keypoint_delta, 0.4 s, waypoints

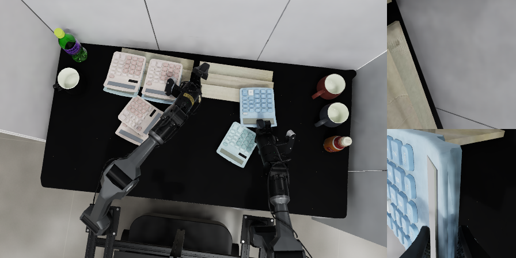R 234 1229 175, -7 65 76, -1 76 -65, 15. L 26 1222 348, 40 52 75, 25 -85 46, 99. Camera 1394, 0 99 13, 100 0 0

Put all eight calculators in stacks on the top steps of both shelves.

R499481521510509491509486512 L501511500501505502495509492
